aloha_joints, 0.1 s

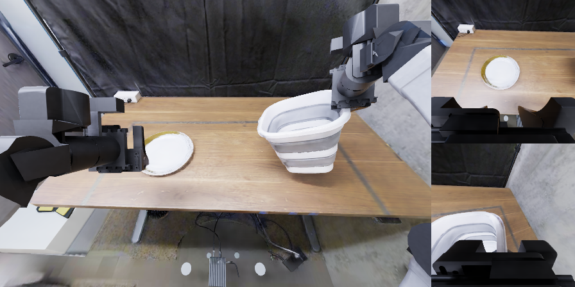R joints 2 114 131 -62 31 2, 471 -321 286, 61 -49 -62, -36 -87 34, 19. L joints 1 74 72 -42 0 0, 336 255 214, 72 0 -69, 2 -100 1, 74. Camera 100 25 544, 68 3 -73, 2 -100 -2
[0.016, 1.285, 1.254, -0.738, 0.008, -0.005, 1.00, 0.029, 1.995, 2.279, -1.087, 0.537, 0.041, 0.26]

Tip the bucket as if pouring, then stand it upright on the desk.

[0.016, 1.285, 1.254, -0.738, 0.008, -0.005, 1.00, 0.078, 1.954, 2.268, -1.000, 0.611, -0.184, 0.00]
